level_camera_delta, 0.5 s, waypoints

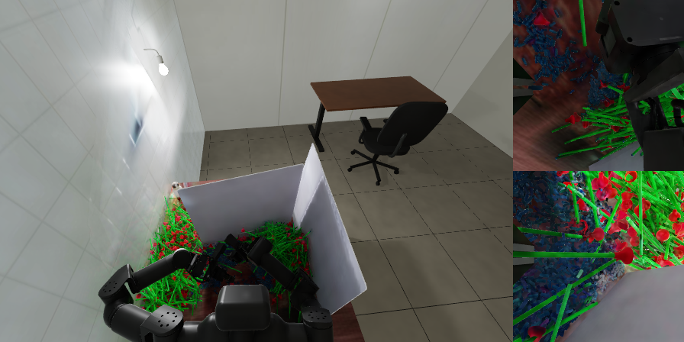R -185 1239 486, -61 77 17, 44 15 89, 6. L -152 1152 337, 60 80 -5, 69 -55 -47, 3. Camera 1338, -2 73 69, 100 2 0

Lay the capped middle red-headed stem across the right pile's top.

R528460490474553530494 L500500500500500500497
